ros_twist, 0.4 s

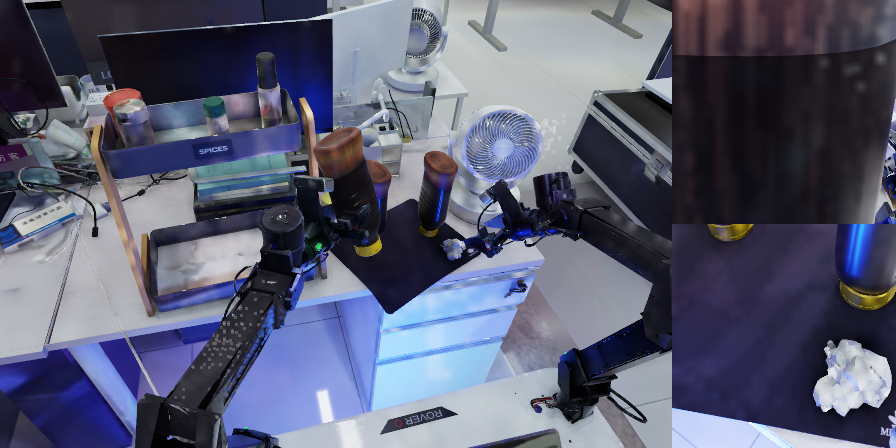R 341 -243 155, 60 47 -65, 53 -84 -10, 88. L 303 60 325, 61 -79 -2, -73 -58 36, 56. Camera -286 236 867, 71 -17 -69, -24 -97 0

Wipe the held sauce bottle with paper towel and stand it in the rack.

right_twist: {linear: {x: 0.013, y: -0.039, z: -0.062}, angular: {x: -0.21, y: 0.06, z: -0.19}}
right_gripper: {position: 0.087}
left_twist: {linear: {x: 0.005, y: 0.015, z: 0.003}, angular: {x: 0.02, y: -0.02, z: 0.13}}
left_gripper: {position: 0.016}
